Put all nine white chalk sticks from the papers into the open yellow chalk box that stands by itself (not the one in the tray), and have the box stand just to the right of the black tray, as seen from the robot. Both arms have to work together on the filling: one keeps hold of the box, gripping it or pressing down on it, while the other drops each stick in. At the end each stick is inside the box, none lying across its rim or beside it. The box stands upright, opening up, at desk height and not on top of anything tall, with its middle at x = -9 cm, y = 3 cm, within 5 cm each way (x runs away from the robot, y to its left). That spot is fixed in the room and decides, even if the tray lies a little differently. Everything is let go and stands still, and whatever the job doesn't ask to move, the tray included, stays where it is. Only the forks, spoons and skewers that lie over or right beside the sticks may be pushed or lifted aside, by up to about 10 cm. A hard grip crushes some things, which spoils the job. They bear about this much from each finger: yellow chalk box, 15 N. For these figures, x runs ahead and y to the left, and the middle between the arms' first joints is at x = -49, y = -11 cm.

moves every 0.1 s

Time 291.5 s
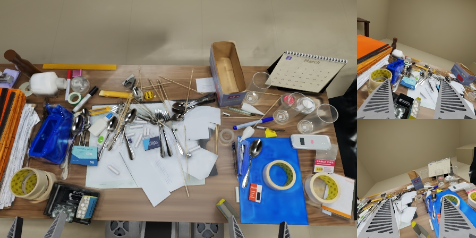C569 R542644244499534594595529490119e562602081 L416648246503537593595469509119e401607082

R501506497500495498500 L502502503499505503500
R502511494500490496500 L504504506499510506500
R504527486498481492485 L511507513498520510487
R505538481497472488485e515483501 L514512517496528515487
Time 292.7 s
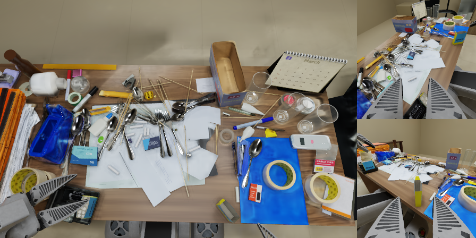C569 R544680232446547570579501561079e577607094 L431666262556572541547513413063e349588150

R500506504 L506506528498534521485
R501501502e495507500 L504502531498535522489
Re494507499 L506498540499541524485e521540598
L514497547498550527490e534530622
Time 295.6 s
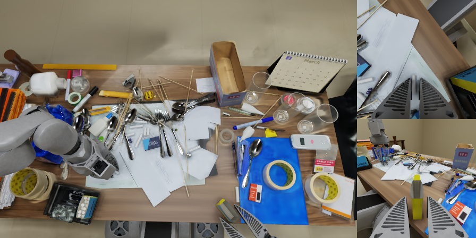C569 R535691246444546568577500564049e577622107 L442699277517598487443499418020e390570227

L502497504
L502499502
hold
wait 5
R500500500500500500491 L500501500
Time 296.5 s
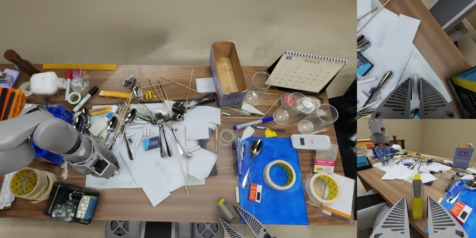C569 R535692246444547568577500564047e577622107 L442699278517598488443500418020e390569228

R500500500500500500491 L500503500
R500500500500500500490 L500504499
R500500500500500500494 L500504499
R500500500500500500492 L500503499500501500486e504496502
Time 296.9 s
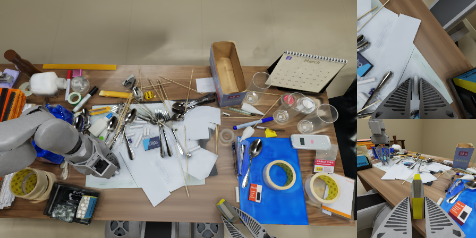C569 R535692246444547568577500564033e577622107 L443700278518598488443500418014e391569228

R500500500500500500494 L499502499500501500486e504495502
L499499500
hold
hold
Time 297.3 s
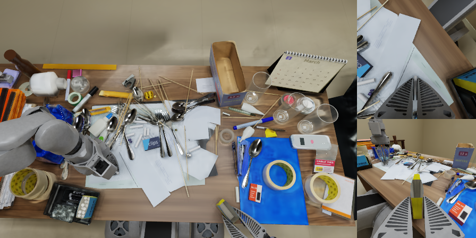C569 R535692246444547568577500564030e577622107 L443700278517598488442500418007e392568228

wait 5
R498492500 L499497500
R495485500 L499494501
R482484500500498500500 L498486502
R470487499499497501500 L497480502
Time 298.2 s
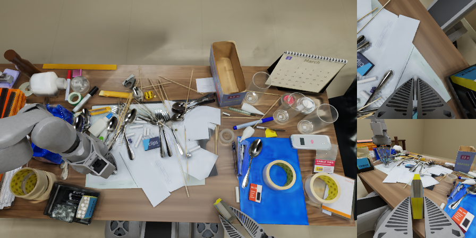C569 R530687246443547567576500565030e578621107 L442697278517598487442499419007e391566228

R455492499499495501500 L496475504
R445496501500494501500 L497472504e497479497
R442496503501493500500 L497471503e497477496
R443495504502492500500 L498469506
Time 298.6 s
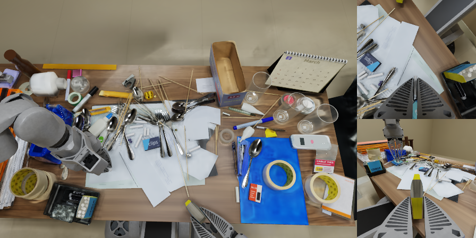C569 R507688245437548561570502571030e578624112 L440686279517598487442499419007e389559226

R444494505502492500500 L499471496
R444494506501493500500 L501474487501499500500
R444493507502493500500 L504477477500497500500
R445493508502493500500 L507479470500497500500e484475483
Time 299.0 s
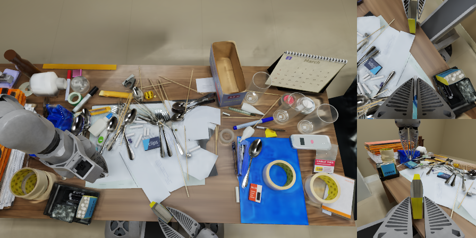C569 R483688245430548553562502579030e576632123 L441677271517598487443499418007e383552222

R445492509502494500500e488522534 L509483467501497500500e485476483
R444492509502494500500e484522535 L511482469502497499500
R447492509502494500500 L509489469501497499500
R450491510502494500500 L508496471
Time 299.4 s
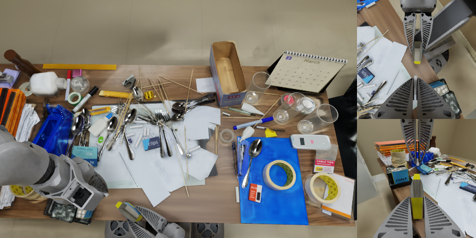C569 R460688246426548547554501584030e570640135 L444672258517598488446500416007e377545215

R461495509502496501500 L507501475500498500500
R471498509 L507503478500497500500
R478505505 L505507484
R481508504 L503510488
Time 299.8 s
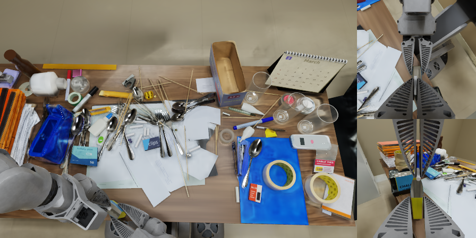C569 R449690248425548545551500586030e563645140 L446674250518598489448500415007e375545214

R488507503 L502513494
R494503503 L500514498
R497500502 L499511500
L500508501
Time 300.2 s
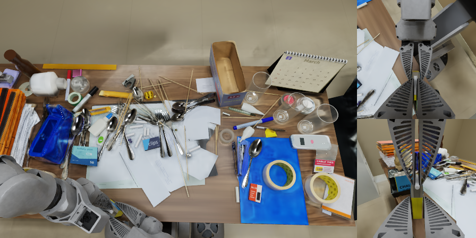C569 R447692248424547546552500586030e561646141 L447678248518598488448499414007e375547214

L500505501
L499502501
L500501502
L500501502
L500501502
L500501502
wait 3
L500500501500500500507
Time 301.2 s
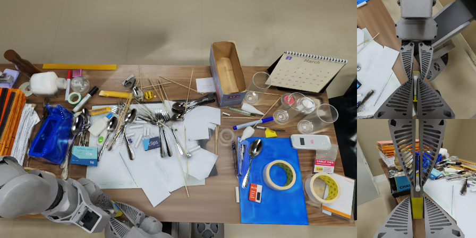C569 R447692248424547546552500586030e561646141 L447679248518598489448500414008e375548215

L500500500500500500507
L500500500500500500505
hold
hold
